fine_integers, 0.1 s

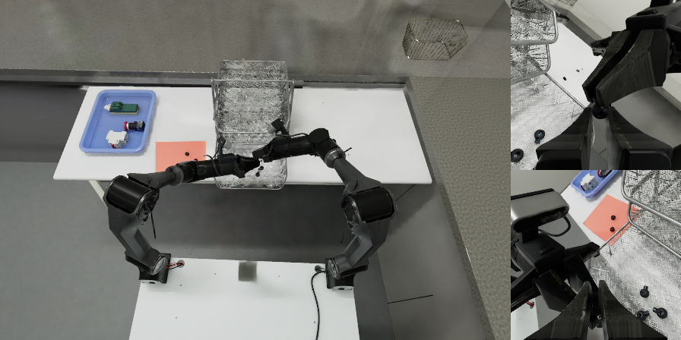R 326 -21 200, 12 85 -52, 75 -42 -51, 6. L 307 -17 174, 30 -93 -21, -74 -36 57, 14. Camera -161 -27 978, 48 1 -88, 3 -100 0
32642,-2137,19959,-20131,-8312,-6281,609,30697,-1654,17440,17772,-5940,8933,1409

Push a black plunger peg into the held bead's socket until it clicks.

32267,-2473,19987,-19700,-7728,-7211,60,30689,-1576,17676,17618,-6037,8992,0
